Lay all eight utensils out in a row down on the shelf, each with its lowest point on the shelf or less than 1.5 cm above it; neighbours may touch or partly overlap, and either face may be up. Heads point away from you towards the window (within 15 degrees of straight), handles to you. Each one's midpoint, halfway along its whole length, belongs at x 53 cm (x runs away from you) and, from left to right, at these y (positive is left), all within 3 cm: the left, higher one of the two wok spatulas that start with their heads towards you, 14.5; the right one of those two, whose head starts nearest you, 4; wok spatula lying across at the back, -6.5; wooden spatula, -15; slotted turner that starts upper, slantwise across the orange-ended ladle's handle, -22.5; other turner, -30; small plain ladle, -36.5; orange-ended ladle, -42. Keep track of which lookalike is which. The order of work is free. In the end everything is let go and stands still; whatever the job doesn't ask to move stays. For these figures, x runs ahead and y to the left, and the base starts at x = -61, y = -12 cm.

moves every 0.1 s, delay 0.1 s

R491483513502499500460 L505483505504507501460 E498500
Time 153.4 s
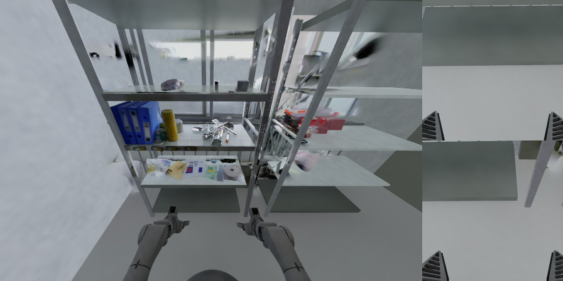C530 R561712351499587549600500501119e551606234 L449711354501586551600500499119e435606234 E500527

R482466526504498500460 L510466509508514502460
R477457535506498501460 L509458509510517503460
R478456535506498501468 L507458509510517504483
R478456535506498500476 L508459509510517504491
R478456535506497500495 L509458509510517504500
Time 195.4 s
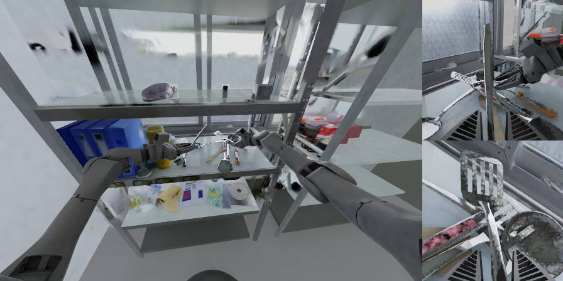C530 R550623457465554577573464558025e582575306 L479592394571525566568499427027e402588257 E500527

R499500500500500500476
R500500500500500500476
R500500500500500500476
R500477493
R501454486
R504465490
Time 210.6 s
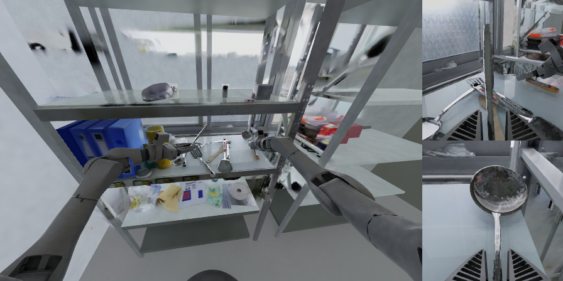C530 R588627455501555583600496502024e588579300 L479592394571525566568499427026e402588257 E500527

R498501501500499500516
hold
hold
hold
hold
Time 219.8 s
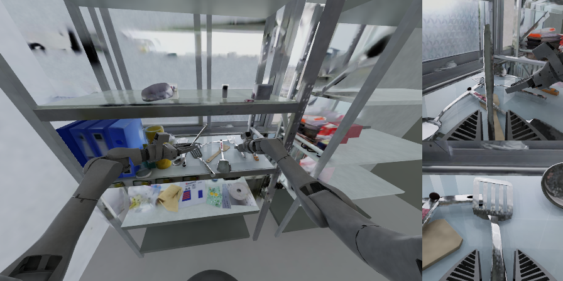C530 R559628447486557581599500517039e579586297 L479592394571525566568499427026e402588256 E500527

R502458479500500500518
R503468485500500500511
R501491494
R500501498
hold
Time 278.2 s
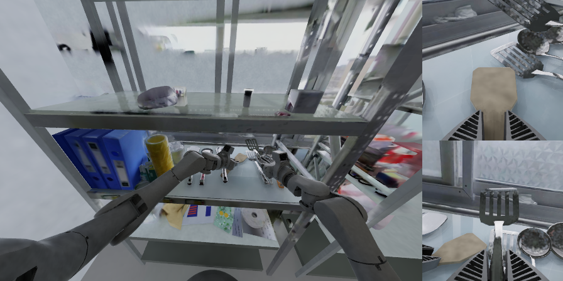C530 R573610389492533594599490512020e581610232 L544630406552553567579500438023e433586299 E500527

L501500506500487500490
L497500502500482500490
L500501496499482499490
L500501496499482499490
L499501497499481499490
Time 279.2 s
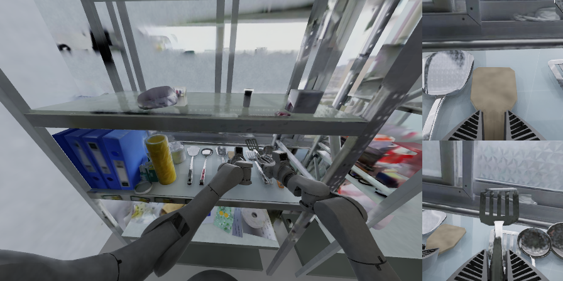C530 R573610389492533594599490512020e581610232 L540630408506553584600500492023e463594290 E500527

L503506497496500500519
L502503498498500500519
L499500500499500500518
L498500500
hold
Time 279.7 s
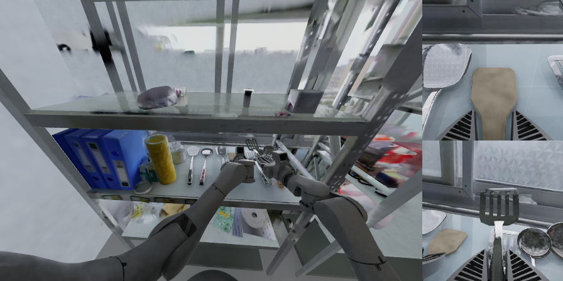C530 R573610389492533594599490512020e581610232 L541631407507556582600500492040e467594288 E500527

hold
hold
L494481495501500500500
L489463489
L479462485504500500500
L471468484506500500500e490521473
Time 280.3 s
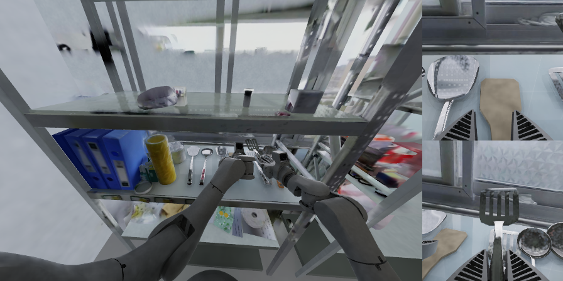C530 R573610389492533594599490512020e581610232 L534617404506552585600500493040e465597285 E500527

L465474482507500500500e486524467
L464476481507500499500
L478488488504500500500
L490500495
L498503499
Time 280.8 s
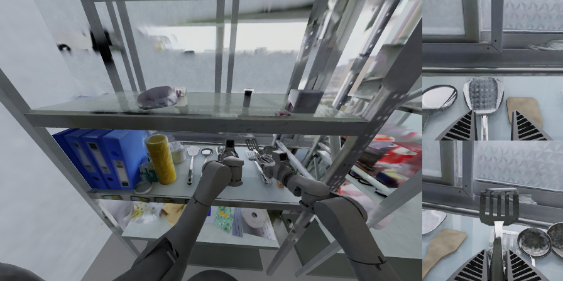C530 R573610389492533594599490512020e581610232 L524609399507546589600500493040e460603277 E500527

hold
hold
hold
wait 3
R496503502499501501490
R492507504497502502490
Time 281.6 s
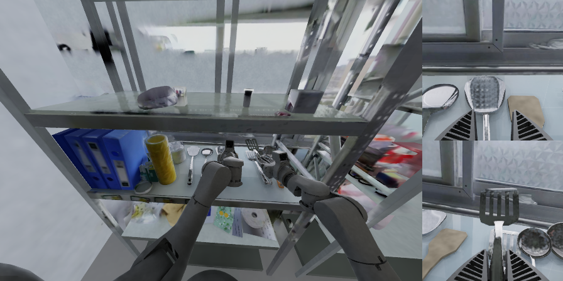C530 R572610389492533594599491512020e580610233 L524609399506546589600500493040e460603277 E500527

R489509506496502502490
R489508507496502503490
R489508507496502503490
R490507506496502503490
R489507506496501503490
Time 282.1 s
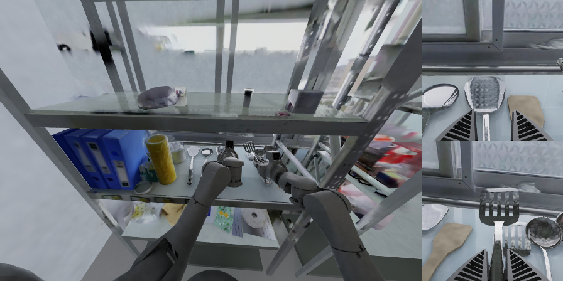C530 R568615392494540592600496509020e575612239 L524610399506546589600500493040e460603277 E500527

R489507506496501502490
R488508506496502502490
R488508506496502503490
R488508506496502503490e491500514
R489507506497501502490e494500513
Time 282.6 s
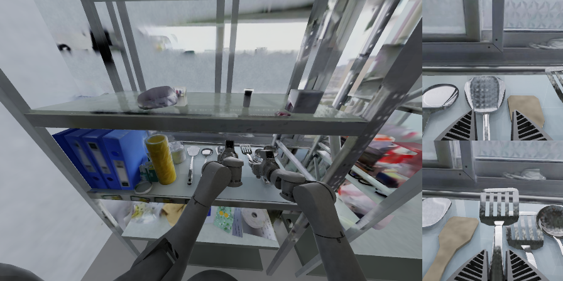C530 R562620394495546589600501505020e569612246 L524610399506546589600500493040e460603277 E500527

R492509505498501501490
R495512504498501501490
R495513503498501501490
R496511504499501501490
R495511504499501501490e502500501
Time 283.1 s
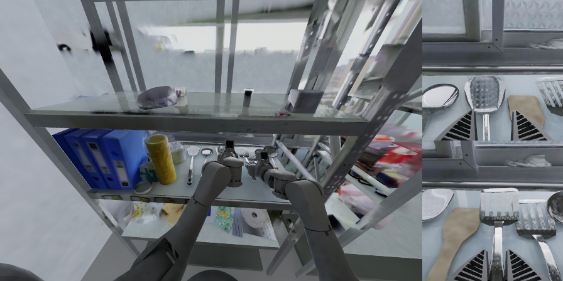C530 R559627396495550587600503504020e567612248 L524610399506546589600500493040e460603277 E500527

R497509503e504500502
R498508502
R499508501
R500506500499500500521
R500504499499500500521
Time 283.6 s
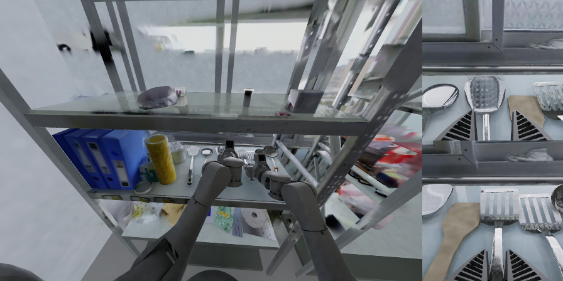C530 R558630397495550587600504503028e567612247 L523610399506546589600500493040e460603277 E500527

R500502499499500500519
R500501500
hold
hold
hold
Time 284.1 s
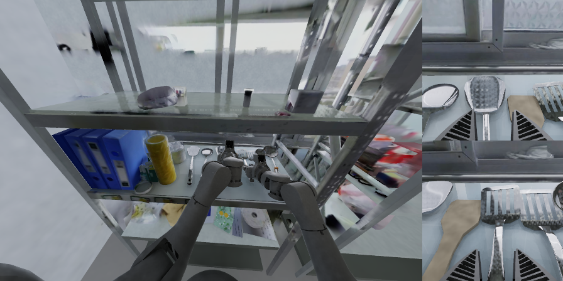C530 R558630396495550586600504503038e567612245 L523610399506546589600500493040e460603277 E500527

R502480487504500500507
R503459475507500500507
R504452467508500500505
R504453466508500500500e510498467
R501474478505500500500e509498479
R501493491
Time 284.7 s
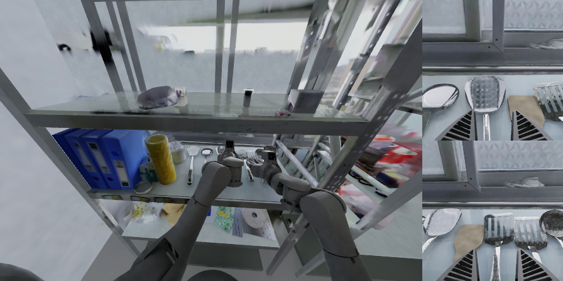C530 R560610384495539592600504504045e569612237 L524610399506546589600500493040e460603277 E500527

hold
hold
hold
hold
hold
hold
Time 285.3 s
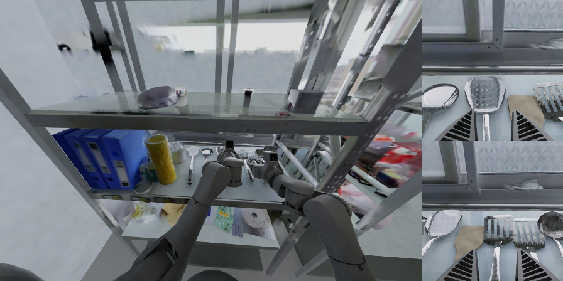C530 R560610384495539592600504504045e570612235 L523610399506546589600500493040e460603277 E500527

hold
hold
hold
hold
hold
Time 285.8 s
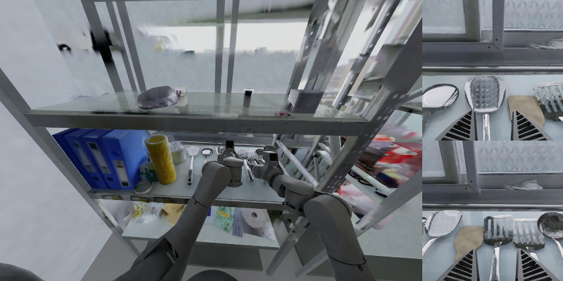C530 R560610384495539592600504504045e570612234 L523610399506546589600500493040e460603277 E500527

hold
hold
hold
hold
hold
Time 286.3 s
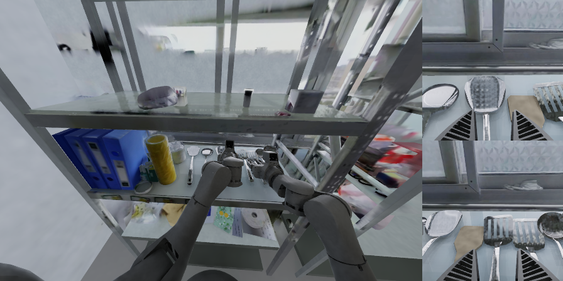C530 R560610384495539592600503504045e570612234 L523610399506546589600500493040e460603277 E500527

done
